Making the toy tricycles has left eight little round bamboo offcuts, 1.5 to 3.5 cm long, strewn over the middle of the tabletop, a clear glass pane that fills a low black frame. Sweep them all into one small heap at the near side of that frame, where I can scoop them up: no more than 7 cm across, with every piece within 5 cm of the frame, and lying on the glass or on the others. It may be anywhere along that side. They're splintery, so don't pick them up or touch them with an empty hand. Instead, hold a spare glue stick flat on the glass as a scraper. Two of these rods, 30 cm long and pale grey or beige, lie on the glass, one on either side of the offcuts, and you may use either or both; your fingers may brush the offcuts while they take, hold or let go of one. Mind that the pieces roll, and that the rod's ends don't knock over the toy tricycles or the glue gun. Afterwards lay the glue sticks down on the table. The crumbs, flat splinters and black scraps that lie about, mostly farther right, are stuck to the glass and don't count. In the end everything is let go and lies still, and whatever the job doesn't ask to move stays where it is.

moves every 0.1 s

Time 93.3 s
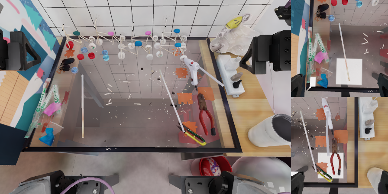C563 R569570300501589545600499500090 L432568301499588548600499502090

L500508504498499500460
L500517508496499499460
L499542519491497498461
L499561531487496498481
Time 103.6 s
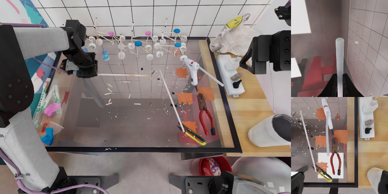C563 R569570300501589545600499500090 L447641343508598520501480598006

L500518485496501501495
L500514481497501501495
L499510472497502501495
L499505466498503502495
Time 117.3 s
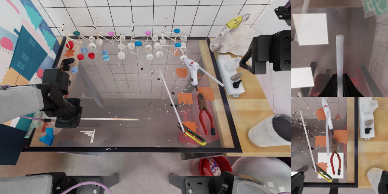C563 R569570300501589545600499500090 L436645292495599510502490599006

L499503493
L499503489
L499502483499500502495
L499502477
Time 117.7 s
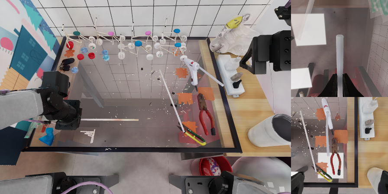C563 R569570300501589545600499500090 L436645291494599513501487599006

L499502473497500502495
L499502471497501502495
L499502470497501502495
L499502469496501502495
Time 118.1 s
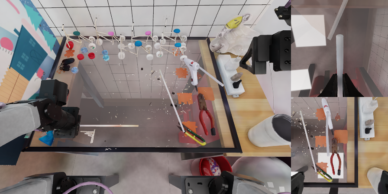C563 R569570300501589545600499500090 L435645284493599514501486599006

L499502470496501502495
L499502471495501502495
L499502475495501501495
L499502479495501501495
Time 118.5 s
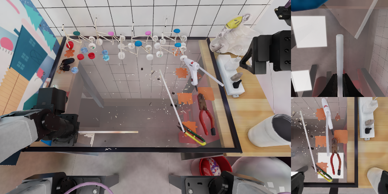C563 R569570300501589545600499500090 L435645279491599514501486599006

L499502485496502501495
L499502487496502501495
L499499489495502500495
L499495490494502499495
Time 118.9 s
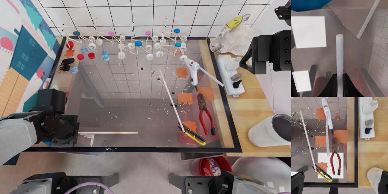C563 R569570300501589545600499500090 L435645278491598515501485599006

L499491497492502499495
L500488505490502498495
L500491515489502498495
L500494524490501499495
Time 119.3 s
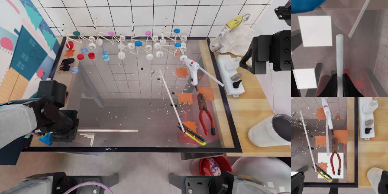C563 R569570300501589545600499500090 L435643281492599506501494600006

L500499523492501500495
L500502519493500500495
L500503511496500501495
L500503506497500501495
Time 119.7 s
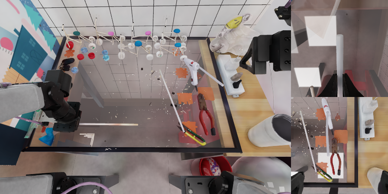C563 R569570300501589545600499500090 L435644286492600499502501600006

L500501503
L499499503
L499498504
L499497504
L499497504
L500497505
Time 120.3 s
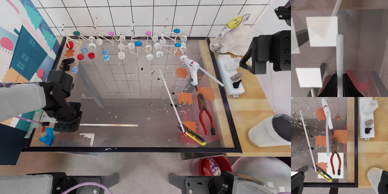C563 R569570300501589545600499500090 L435644286491600499502502600006

L500498504
L500499502
hold
hold
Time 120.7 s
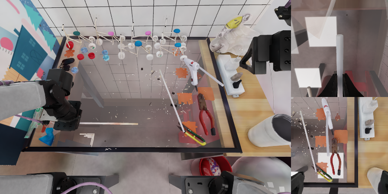C563 R569570300501589545600499500090 L435644287491600499502501600006

hold
hold
hold
L499491502500502500495
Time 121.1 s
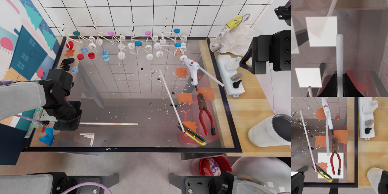C563 R569570300501589545600499500090 L435644287491600498502502600006

L498483505499505499495
L496478513499512498495
L494477519498518498495
L493485525497527498495
